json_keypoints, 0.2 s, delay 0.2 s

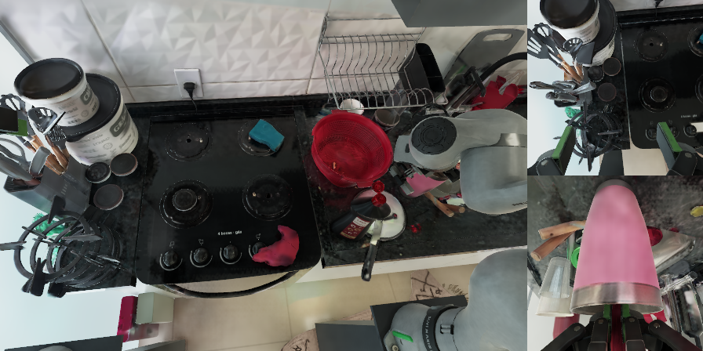R 406 -578 166, 22 -63 -74, 94 35 -2, 13. L 352 333 469, 49 0 -87, -3 -100 -1, 91. Camera 75 -15 790, 47 -9 -88, -10 -99 5
{"right": {"points": [379.4, -501.4, 254.8, 390.6, -583.4, 166.3, 421.5, -571.8, 165.7]}, "left": {"points": [293.2, 332.9, 573.4, 349.8, 277.3, 467.8, 353.4, 388.0, 469.4]}}

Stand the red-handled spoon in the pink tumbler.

{"right": {"points": [384.8, -502.2, 251.2, 403.1, -581.3, 162.3, 421.9, -574.4, 162.3]}}
